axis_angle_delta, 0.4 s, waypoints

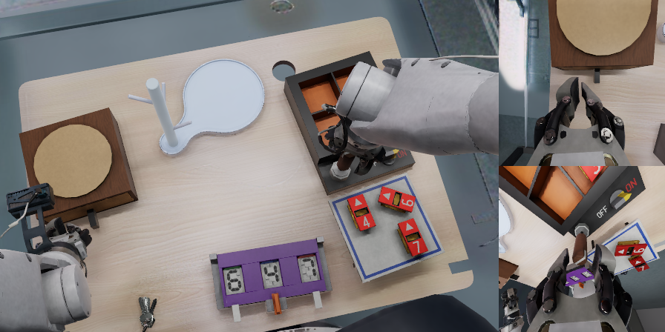R 415 -201 125, 6 -2 -100, -61 -79 -1, 43. L 398 314 77, 62 8 -78, 12 -99 -1, 2. Camera 128 39 1029, 32 -7 -95, -21 -98 0

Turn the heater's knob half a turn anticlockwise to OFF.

right position: -0.1 0.2 8.1; gripper: 3.5
left position: -3.0 -5.7 2.3; rotation: 0.17 0.98 0.00 18.4; gripper: 0.7
